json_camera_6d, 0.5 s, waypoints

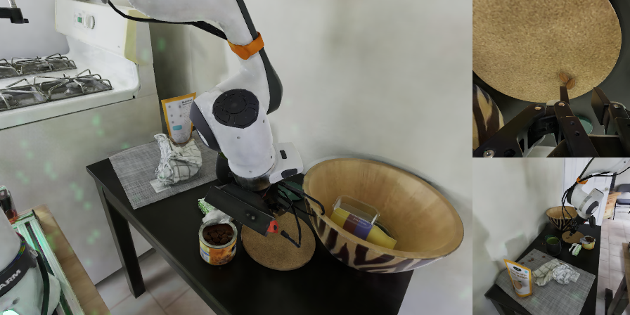R 77 128 639, 22 59 77, -79 -36 50, 31. Camera 513, 5 -84 -54
{"arm": {"position": [0.077, 0.128, 0.639], "rotation": [-0.576, 0.720, -0.387, -0.787, -0.360, 0.501], "gripper": 0.031}}

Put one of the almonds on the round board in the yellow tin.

{"arm": {"position": [0.085, 0.120, 0.641], "rotation": [-0.557, 0.745, -0.366, -0.799, -0.361, 0.482], "gripper": 0.030}}
